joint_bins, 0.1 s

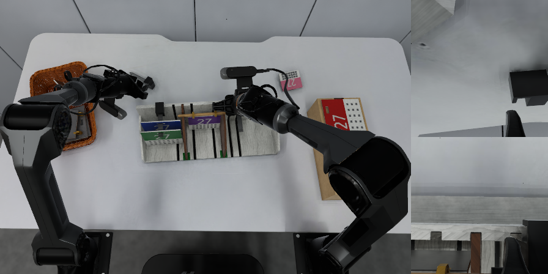R joints 35 107 -68 -30 35 51, 388 -96 140, 47 4 -88, 8 -100 0, 36. L joints -2 128 -75 -72 24 -83, 503 212 58, 51 -40 -76, 57 82 -6, 44. Camera -5 3 877, 37 -1 -93, 0 -100 1

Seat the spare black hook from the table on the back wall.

128 127 127 130 130 126 94 127 132 124 128 128 127 112
